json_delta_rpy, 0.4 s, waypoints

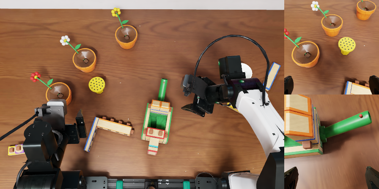R 291 -124 129, 16 61 -78, 96 -28 -3, 75. L 207 254 227, 83 2 -56, 3 -100 0, 82. Camera 24 31 901, 34 0 -94, 0 -100 0

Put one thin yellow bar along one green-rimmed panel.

{"right": {"position": {"x": 21.8, "y": -140.9, "z": -39.1}, "rotation": {"roll": -31.1, "pitch": 5.8, "yaw": -11.3}, "grip": 0.84}, "left": {"position": {"x": 0.0, "y": 0.0, "z": 0.1}, "grip": 0.92}}
